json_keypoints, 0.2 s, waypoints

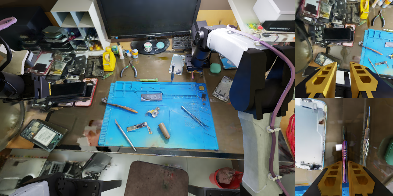R 528 -182 14, 22 -2 -98, -5 -100 1, 9. L 264 340 214, 41 7 -91, 17 -99 0, 25. Camera 61 -6 552, 49 6 -87, 6 -100 -4
{"right": {"points": [501.3, -179.5, 131.0, 528.4, -167.2, 13.9, 527.0, -196.3, 14.1]}, "left": {"points": [214.6, 331.3, 323.0, 267.5, 317.9, 213.8, 260.0, 361.9, 213.8]}}

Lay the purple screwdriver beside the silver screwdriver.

{"right": {"points": [511.1, -177.6, 135.8, 546.8, -169.9, 21.1, 545.3, -189.9, 21.0]}, "left": {"points": [214.8, 331.7, 323.0, 267.6, 318.1, 213.8, 260.0, 362.0, 213.8]}}
